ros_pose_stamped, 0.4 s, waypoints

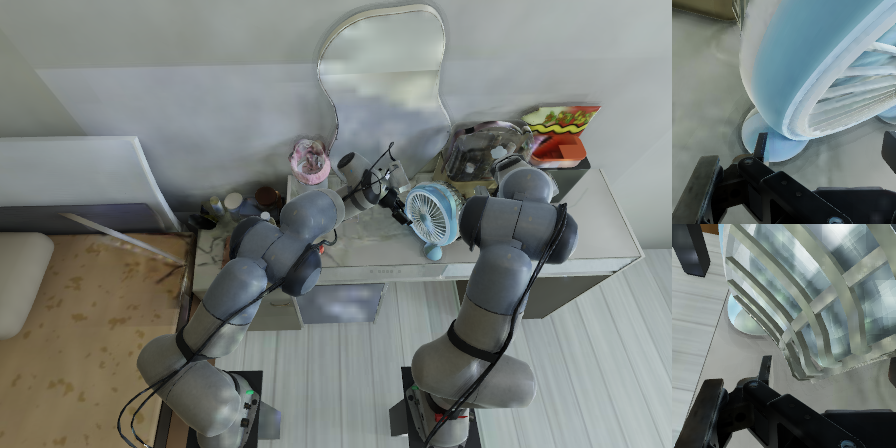R 524 -430 221, -4 71 -70, 98 17 11, 87. L 575 -276 233, -12 -65 -75, -96 -13 27, 87. Camera -122 -17 1369, 51 0 -86, -2 -100 -1
right_pose: {position: {x: 0.5241, y: -0.4302, z: 0.2207}, orientation: {x: -0.578, y: -0.719, z: -0.287, w: 0.258}}
right_gripper: {position: 0.0872}
left_pose: {position: {x: 0.5748, y: -0.2763, z: 0.2328}, orientation: {x: 0.734, y: -0.581, z: 0.163, w: 0.310}}
left_gripper: {position: 0.0867}

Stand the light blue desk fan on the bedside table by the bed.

right_pose: {position: {x: 0.5361, y: -0.4210, z: 0.2141}, orientation: {x: -0.569, y: -0.731, z: -0.276, w: 0.258}}
right_gripper: {position: 0.0878}
left_pose: {position: {x: 0.5881, y: -0.2927, z: 0.2284}, orientation: {x: 0.740, y: -0.574, z: 0.170, w: 0.305}}
left_gripper: {position: 0.0869}
